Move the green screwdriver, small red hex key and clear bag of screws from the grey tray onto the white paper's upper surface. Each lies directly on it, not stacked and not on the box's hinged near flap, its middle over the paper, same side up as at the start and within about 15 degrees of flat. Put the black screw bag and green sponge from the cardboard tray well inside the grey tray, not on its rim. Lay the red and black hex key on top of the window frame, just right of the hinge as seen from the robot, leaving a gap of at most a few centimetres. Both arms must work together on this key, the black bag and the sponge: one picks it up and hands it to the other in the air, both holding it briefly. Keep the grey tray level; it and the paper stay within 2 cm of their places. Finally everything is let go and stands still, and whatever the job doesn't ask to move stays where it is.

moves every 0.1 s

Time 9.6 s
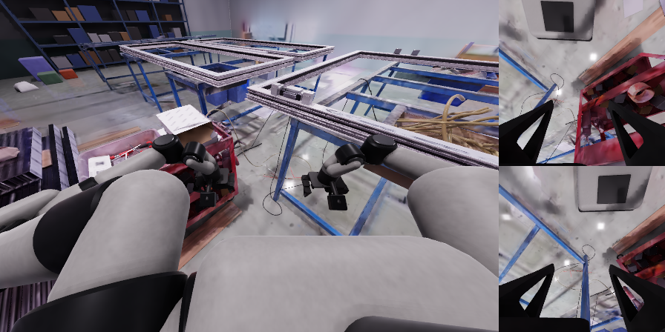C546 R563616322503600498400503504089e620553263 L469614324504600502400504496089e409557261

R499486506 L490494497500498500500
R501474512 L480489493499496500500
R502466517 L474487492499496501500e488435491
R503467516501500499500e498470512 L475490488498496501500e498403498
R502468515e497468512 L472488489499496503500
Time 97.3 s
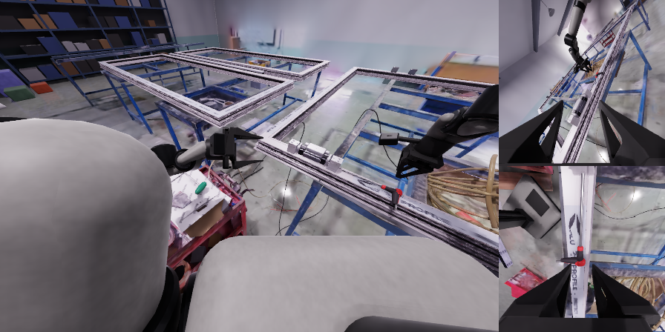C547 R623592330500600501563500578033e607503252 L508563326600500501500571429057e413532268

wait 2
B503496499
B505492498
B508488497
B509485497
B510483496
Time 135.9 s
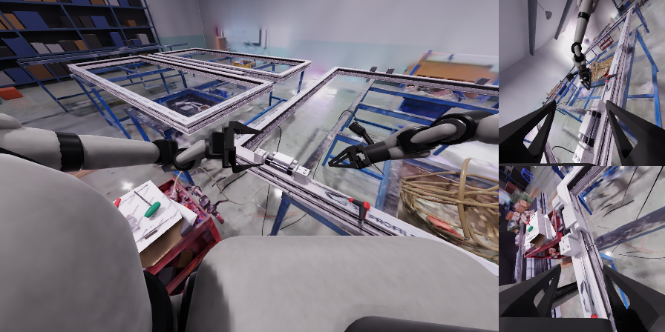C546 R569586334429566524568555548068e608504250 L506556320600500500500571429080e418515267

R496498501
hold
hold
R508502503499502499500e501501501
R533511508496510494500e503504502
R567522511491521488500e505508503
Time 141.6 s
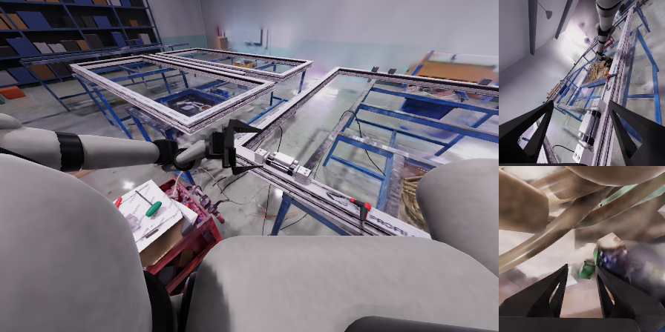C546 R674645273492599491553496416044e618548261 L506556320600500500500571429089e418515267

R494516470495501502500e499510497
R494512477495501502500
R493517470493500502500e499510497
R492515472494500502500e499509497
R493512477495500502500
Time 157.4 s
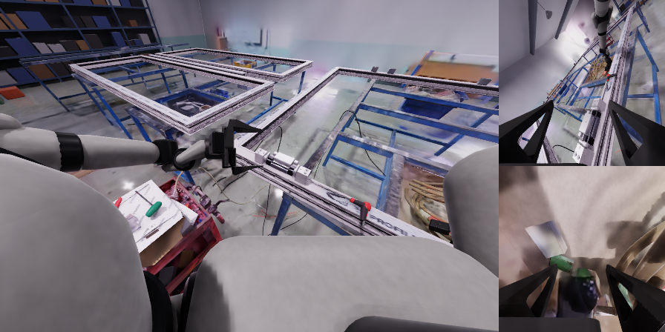C546 R676649278497600491579507561079e621535258 L510560323600500500500571429089e421519270

R502495509
R502496508
R502496508
R502496508
R501497508
R501497508
R501497508
R502496508
R502496508
R501497508
R501497508
R497499508502497501500e500499501
R485505509503489505500e499502502
R470511508503480510500e498505504
R460516504502476513500e497508506
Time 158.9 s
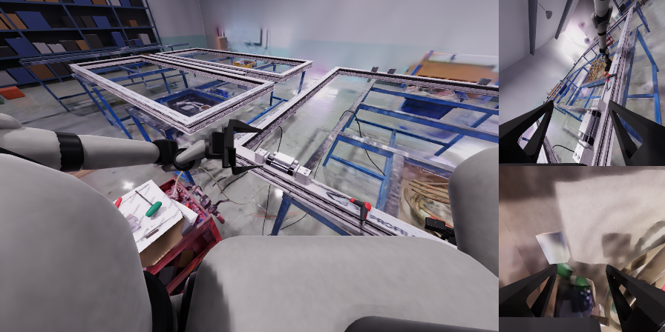C546 R670650282490599496566510574079e620535259 L510560323600500500500571429089e421519270

R458517493499478513500e497509506
R471511488498485509500e498506504
R489504493499493504500e499503502
R499502495
R500502493
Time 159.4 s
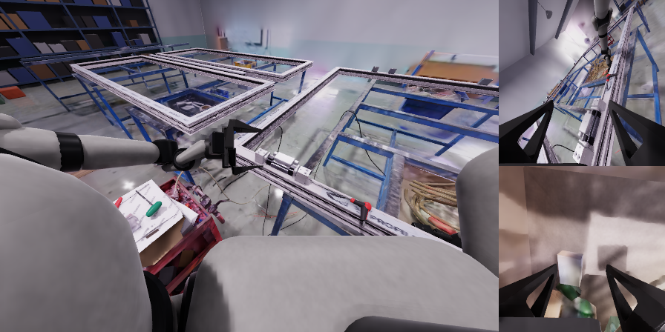C546 R660653281481598494551515585079e620537260 L510560323600500500500571429089e421519270

R499503492
R498503492
R498503491
R499502494
R499501495
R499501497
R499501497
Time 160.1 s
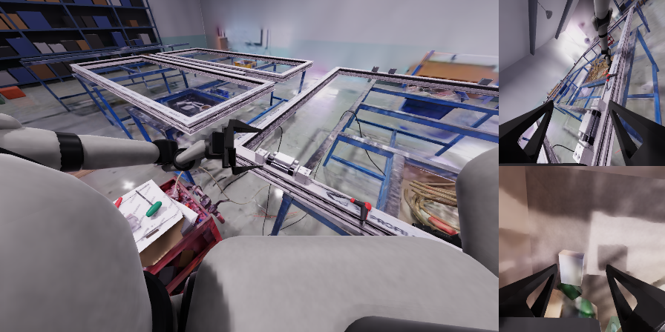C546 R660653281481598493550516585079e620537260 L510560323600500500500571429089e421519270

hold
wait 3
R501501499500502499500e500499499
R506504496499507496500e501499497
R511507493499512493500e502499495
R516507490499517490500e503498493
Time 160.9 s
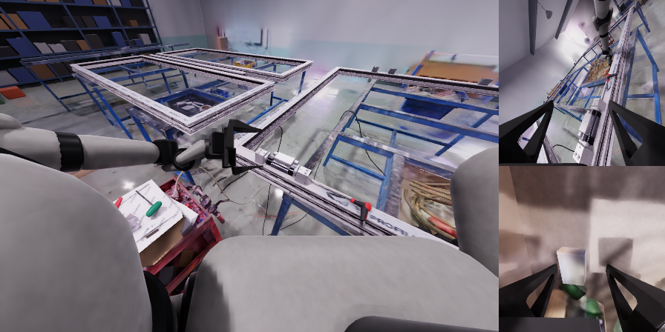C546 R663656278486599493560514579079e620537259 L510560323600500500500571429089e421519270

R519505487498518488500e503497492
R521504481496518488500e503497493
R500500500500500500500 B500500500
R500500500500500500500
R505500500499504498500
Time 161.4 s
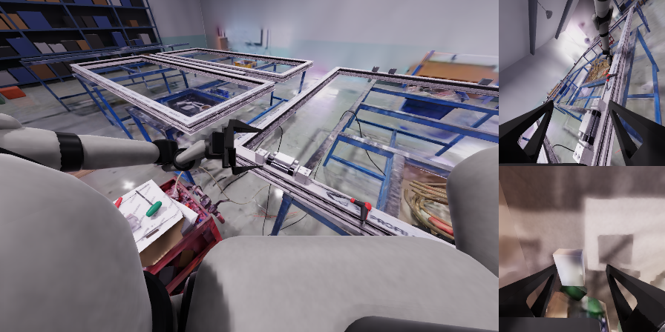C546 R663656278488599495564512576079e620536258 L510560323600500500500571429089e421519270

R502499502
R501499502
R500499503
R499499502502501499500
R498499501503501498500
R496500498503501497500
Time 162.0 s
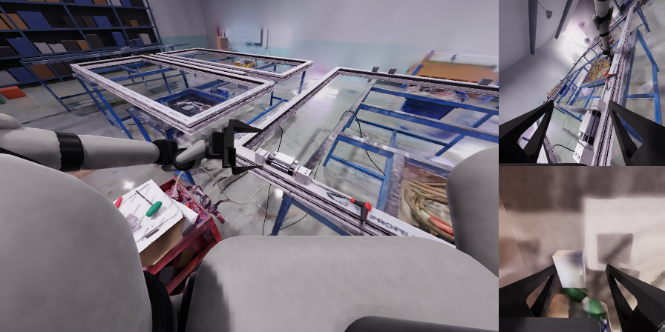C546 R662657278489599497564509576079e620536258 L510560323600500500500571429089e421519270

R497500496502501497500
R498500498
R500500500500500500500
R500500500500500500500
hold
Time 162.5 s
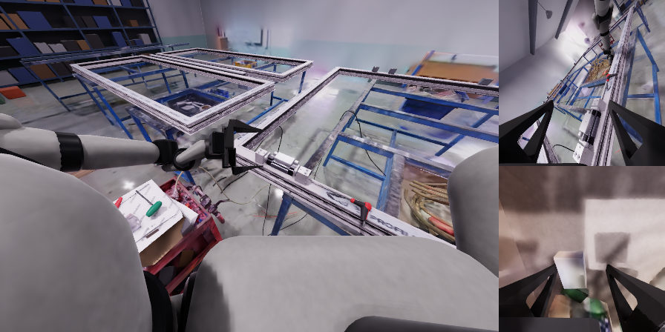C546 R662656278491600499565507576079e620535257 L510560323600500500500571429089e421519270

R501499501
R503498497497497499491
R504497494494494498491
R506498492496496499495
R509498494
R512499493
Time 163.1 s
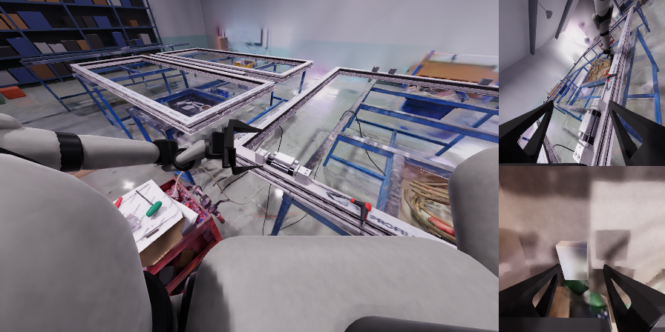C546 R665656275493600494561509579070e620535257 L510560323600500500500571429089e421519270

R509500492499500500500
R506500496
R504500499
R504500499
R505500498
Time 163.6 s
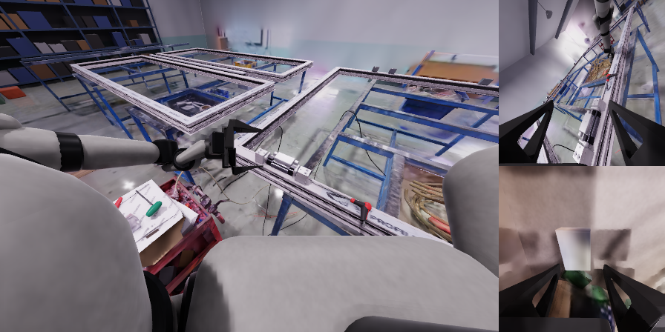C546 R668656272494600493561510579070e621537258 L510560323600500500500571429089e421519270

R504500499499501500500
R504500499
R504499500
R504499499
R502499500
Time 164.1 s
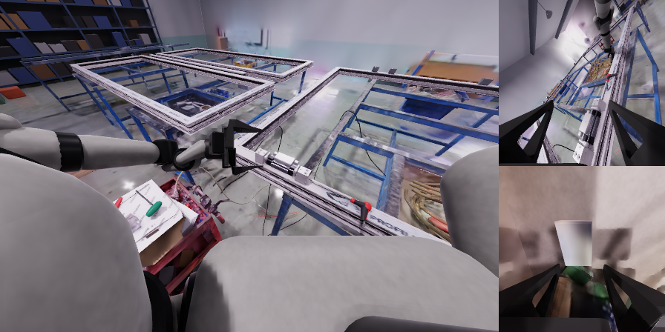C546 R669656270494599492561510579070e621538258 L510560323600500500500571429089e421519270

R502499502
R501499502
R501499503
hold
hold
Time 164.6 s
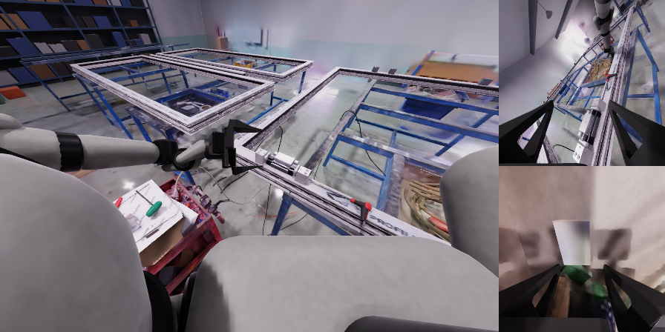C546 R669656271494599492561510578070e621538258 L510560323600500500500571429089e421519270

hold
hold
R502501500499502497492
R505501500498504493492
R506500500497505491500
R504499503497504492500
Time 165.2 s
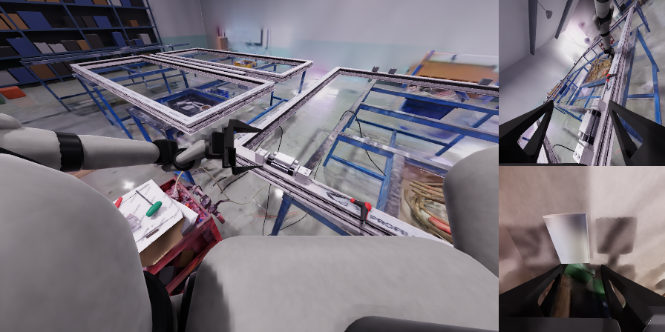C546 R671657270501599488566508574061e620537258 L510560323600500500500571429089e421519270

R504499504499502495500
R503500503499501495500
R504500501497503493500
R503500501497503494500
R502500503498501495500
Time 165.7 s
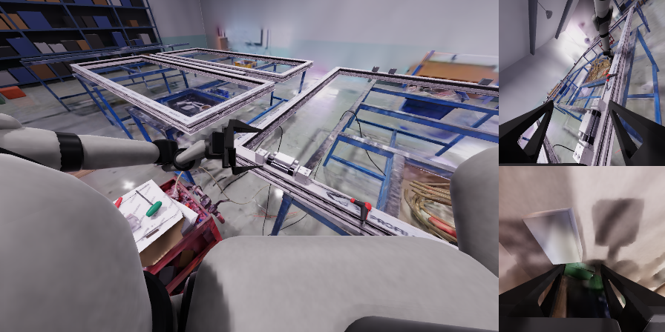C546 R674657270509598484571505571061e620536259 L510560323600500500500571429089e421519270

R502500501499500496500
hold
hold
hold
hold
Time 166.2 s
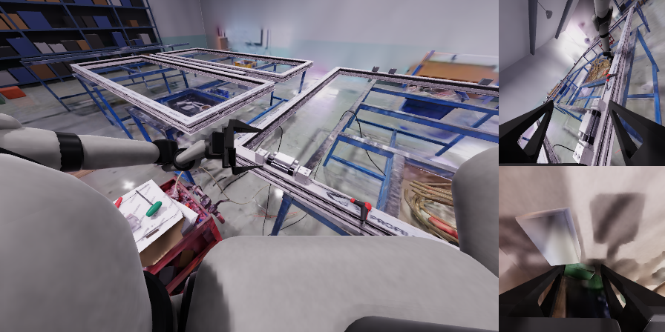C546 R674657270511598483571504570061e620536259 L510560323600500500500571429089e421519270

hold
hold
hold
hold
R500499500500500500465
R500499500500500500465
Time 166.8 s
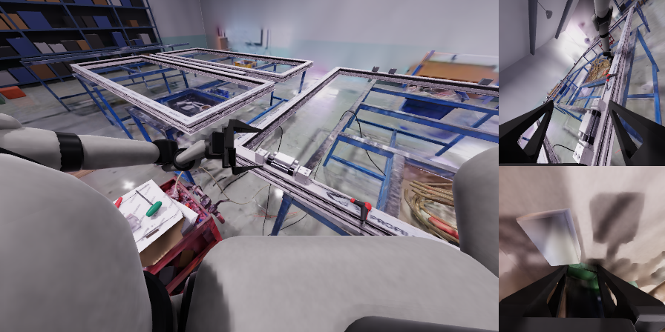C546 R674657271512598483571504571046e620536259 L510560323600500500500571429089e421519270

R500499500500500500479
R500500499500500500484
R500500499500500500484
R500500500500500500484
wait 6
R500496503498499505490
R500493507497498510490
R502488510499498508490
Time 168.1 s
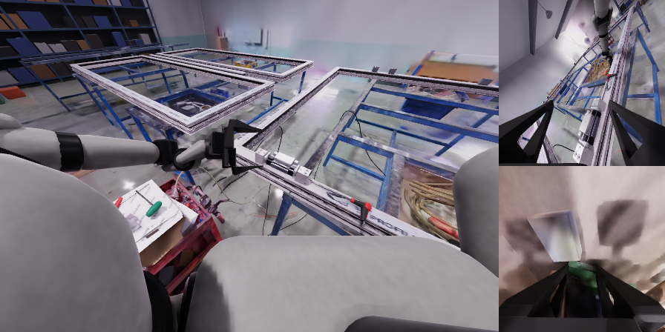C546 R674655272505598481569510572043e620536259 L510560323600500500500571429089e421519270

R500486507501499505490
R497479503501500504490
R498471505502501504490
R499459509503502504490
R497451510504503504490
